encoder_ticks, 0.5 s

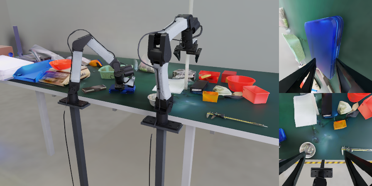R joints -13 77 97 -84 -7 -12, 273 -352 299, 45 3 -89, 2 -100 -2, 98. L joints -52 101 56 -33 -41 20, 290 122 51, 62 29 -73, -68 -28 -68, 51. Camera -938 -675 559, 83 44 -36, 46 -89 -1
1903,2926,3156,1087,1968,1912,98,1459,3195,2684,1672,1576,2277,51

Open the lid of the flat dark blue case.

1903,2926,3156,1087,1968,1912,98,1474,3164,2746,1598,1561,2290,50
